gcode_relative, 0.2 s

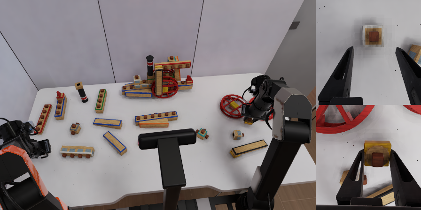R 317 -411 44, 15 -5 -99, -36 -93 -1, 31. L 268 452 56, 49 10 -87, 20 -98 0, 55. Camera -175 45 830, 62 -7 -78, -11 -99 0

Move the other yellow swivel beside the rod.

T1 G91 G1 X-10.7 Y-14.6 Z-12.9 A0.0 B-0.1 C-0.9 S0.0
T2 G91 G1 X0.0 Y0.0 Z0.0 A0.0 B0.0 C0.0 S53.9
